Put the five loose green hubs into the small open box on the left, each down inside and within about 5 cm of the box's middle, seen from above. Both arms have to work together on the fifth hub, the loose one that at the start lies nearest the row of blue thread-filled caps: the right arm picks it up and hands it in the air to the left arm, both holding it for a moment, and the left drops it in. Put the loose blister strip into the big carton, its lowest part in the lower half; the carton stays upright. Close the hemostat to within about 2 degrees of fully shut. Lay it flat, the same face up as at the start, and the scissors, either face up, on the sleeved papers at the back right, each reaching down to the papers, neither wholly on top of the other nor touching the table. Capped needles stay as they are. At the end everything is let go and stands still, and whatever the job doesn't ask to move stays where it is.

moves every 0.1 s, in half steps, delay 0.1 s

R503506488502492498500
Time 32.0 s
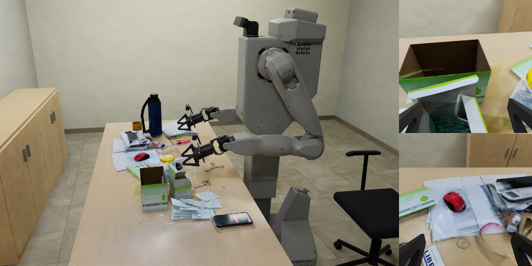C520 R467673765406534492490496599089e626663776 L479675642407536491491501600089e637663663

R509512475504484496500 L498496502
R515522455509468495500 L498494504
R522532446511458491500 L498496502
R527542439515450490460
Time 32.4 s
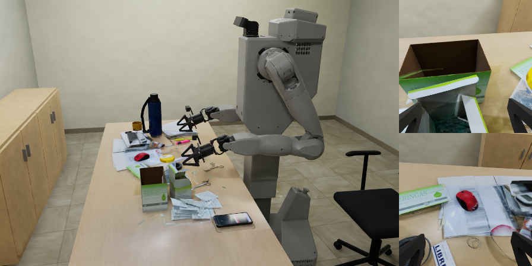C520 R470676756411537475471495595089e625662785 L479675642407536491491501600089e637663663

R525540440517450490460
R516526460511466493460
R510522461511466495461
R518530446513454491477
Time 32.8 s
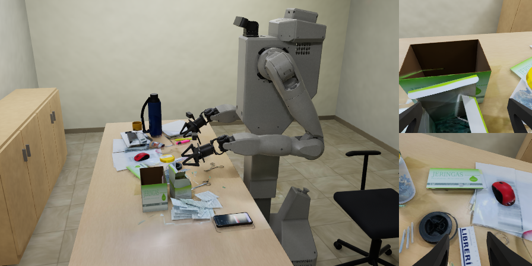C520 R474682746422545456447491584031e620660801 L479675642407536491491501600089e637663663

R524536432517442490492
R516534443519444492500
R512532445517444494500
R514532441515444492500
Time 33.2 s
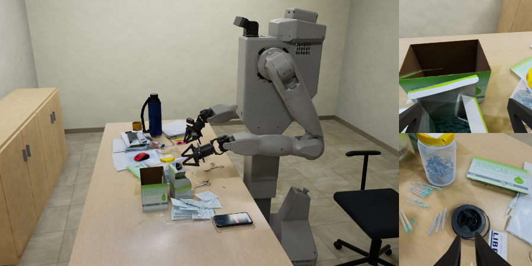C520 R480689732447554435419491558014e607658814 L479675642407536491491501600089e637663663

R510530447515450494500
R499516470510468497500
R497514470510470499500
R505516476508476499500
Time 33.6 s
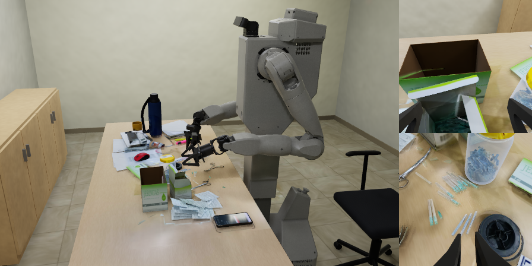C520 R484695721474563427404492528014e588658821 L479675642407536491491501600089e637663663

R508520463509468495500
R501514476506476497500
R502518464508470497500
R501514472508476499500
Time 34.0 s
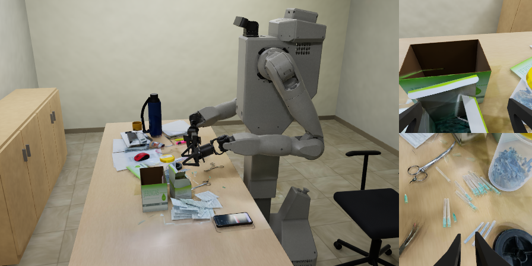C520 R488699714491567426400496508014e577658821 L479675642407536491491501600089e637663663

R504526462508470497500
R509536455509464495500
R503548458508468497500
R494544463504480500500
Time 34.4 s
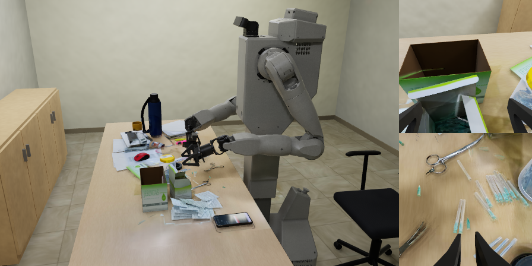C520 R491708706511571431401500484014e567658818 L479675642407536491491501600089e637663663

R494538481502490500500
R496532496
R500518498
R502508498
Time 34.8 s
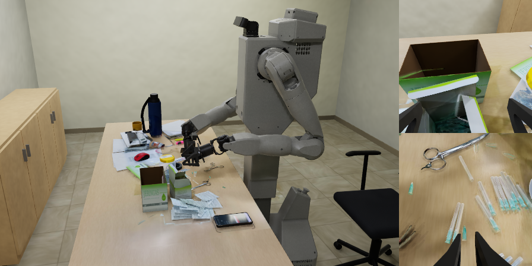C520 R490713705514572432402500481014e562660814 L479675642407536491491501600089e637663663

R502502496
R502502498
R502502498
hold
R503506494501500494500
R503512494501498490500
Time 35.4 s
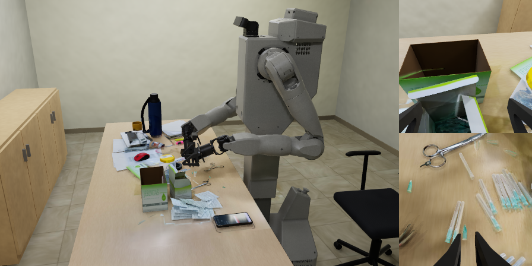C520 R490713704514572432402501480014e562660813 L479675642407536491491501600089e637663663

R503518494501498490500
R496516496501500492500
R496514498501500494500
R498508498
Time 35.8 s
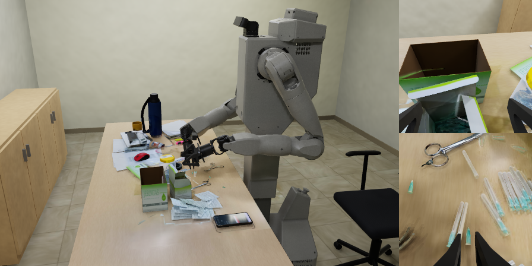C520 R491717703519571432402507480014e561661811 L479675642407536491491501600089e637663663

R498508498
R498510500
R498514500
R498508500
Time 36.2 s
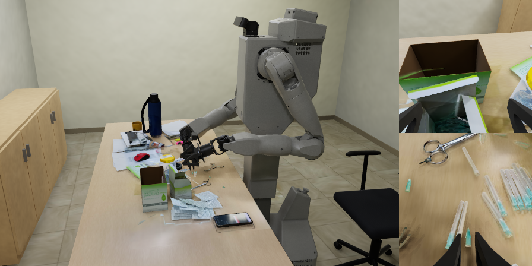C520 R491719703520571432403508479014e561661810 L479675642407536491491501600089e637663663

hold
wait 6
R498502502
R496504504
R496508502
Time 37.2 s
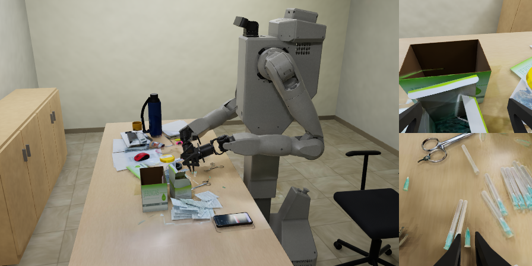C520 R491720703520571432403508479014e561661810 L479675642407536491491501600089e637663663

R498510502
R500510500
R502508498
R502506498
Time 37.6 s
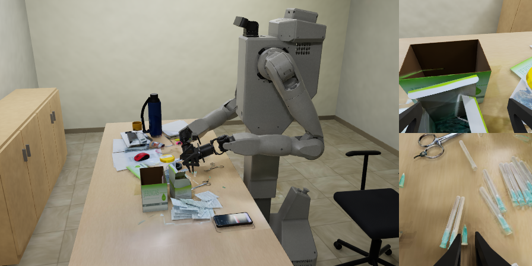C520 R490721704520571432402508479014e560661809 L479675642407536491491501600089e637663663

R502502498
hold
hold
R502502500500500498495
R502502500502500498495
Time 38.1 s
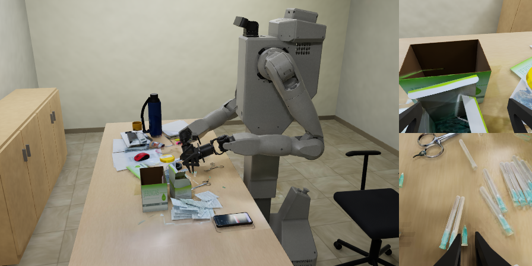C520 R490722703520571432402508479014e560662809 L479675642407536491491501600089e637663663

R502500500500500500495
R500498500500500500495
R500500502500500500495
R500502502
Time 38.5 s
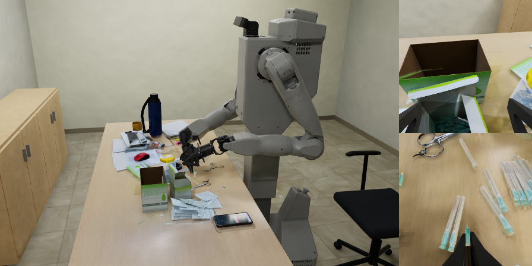C520 R490722703520571433402508479005e560662809 L479675642407536491491501600089e638663662

hold
hold
R500500500500500500506
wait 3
R500482500 L499502508498508500500
R500466500 L498502514496518498500
R502448498498504502500 L498504520492534495500
R498440500496508504500 L495504526490544497500
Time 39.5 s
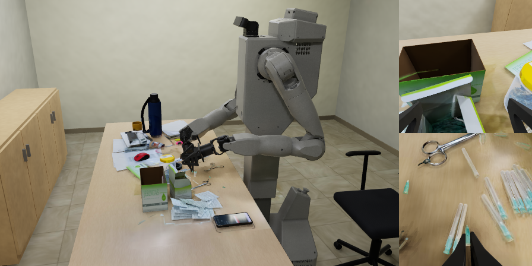C520 R491716702520571432402507480005e561661810 L479675645407537502503502600089e637663655

R506452499493514511500 L493504523488546497500
R512482499495510510500 L494504515490534497500
R526494497495512511500 L494500517492534497500
R516500500497510508500 L496500516494526497500
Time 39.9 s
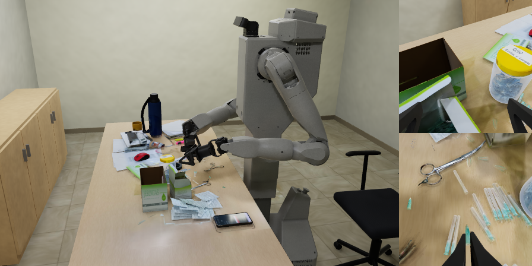C520 R490709701508568428401499488005e566661812 L479676649411540523528507596089e636662638

R525492495488516515500 L496504520492538497460
R517492494484522520500 L494502519490542497460
R521492496486520519500 L494504515490538497460
R537500490480520514500 L491498511488542499471
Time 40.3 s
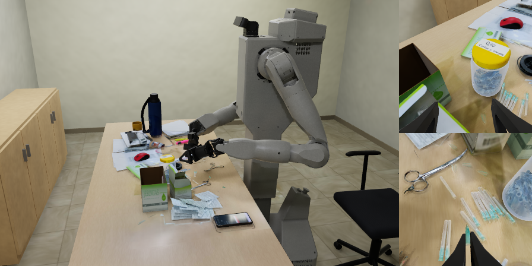C520 R490706701490563423401486501005e577662814 L479677654421544543551509585047e630659623

R528492487470528521500 L493500523490552497487
R520482486462534516500 L495504528489560495500
R524478483457534509500 L487498513484560496500
R511466477458534499500 L483496510486552498500
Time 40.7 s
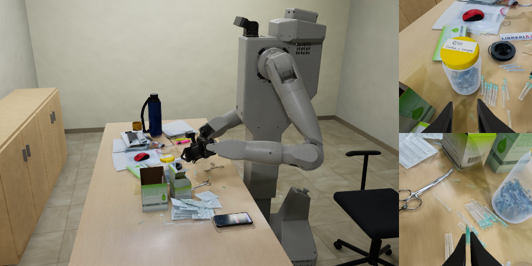C520 R493703699464539415407476528005e595662811 L479678661446551567581511557025e616654605

R506478483476520495500 L485494508490536501500
R494470483474520495500 L487496509492534499500
R487472491482514498500 L493500507494526499500
R485468488483518492500 L495504511492532497500
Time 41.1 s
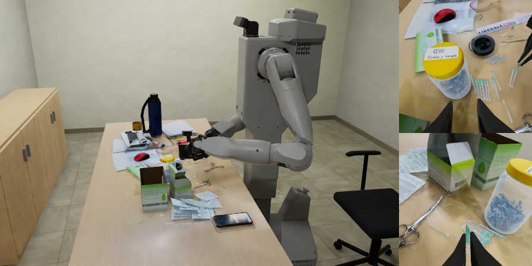C520 R492697696454527415411483543005e604663805 L479678664464554576593511536025e604651596

R496478485489510493500 L488496503494524501500
R490462479483516492500 L487496509492530499500
R491476487489512495500 L489496505494526499500
R490472485489514495500 L493500513492532499500
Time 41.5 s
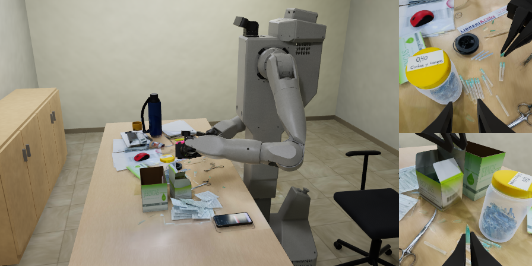C520 R489691693446520418416492554005e608665798 L479680667484559579599509513025e592649593

R495482489492508495500 L487494509494526501500
R489472487490512495500 L487496513494532499500
R491482493494510495500 L489496511496526500500
R493482491494508497500 L488498519492536499500
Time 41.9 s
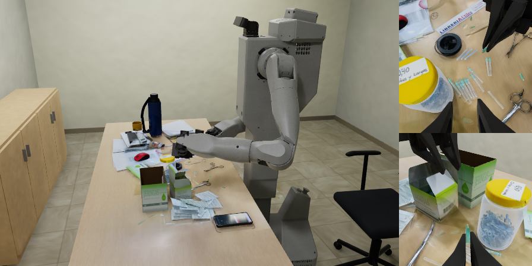C520 R488687691441518421420497560005e611666793 L479681669501562578599508492025e581648593

R495482489494508497500 L493498529490550497500
R495490493496506496500 L492502537488558497500
R498494496 L484496540490558499500e381478521
L489496543492552499500e392470514
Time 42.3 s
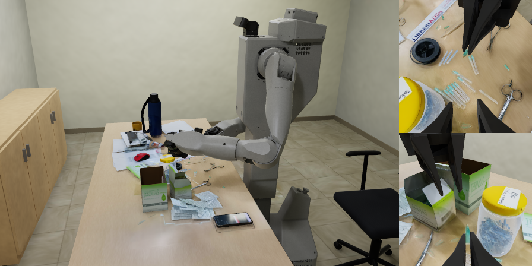C520 R487685690439517423422500562005e612666790 L480682674524565572594504465025e569647596

L497500542492548497500e402468513
L500502538492538499500e420470511
L502502538494528501500e437474509
L504498535498514502500
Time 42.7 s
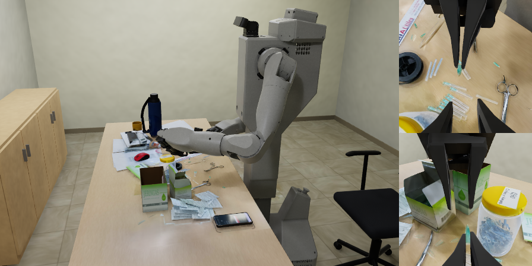C520 R487685690439517423422500562005e612666790 L482684681543568559581499441025e555643598

L508498523
L507502511e491484487
L506504503e494484485
L503500494
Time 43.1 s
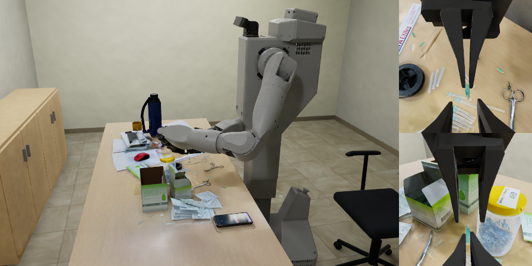C520 R487685690439517423422500562005e612666790 L484685687546568558578500438025e551642598

L489492493
L494496497
hold
hold
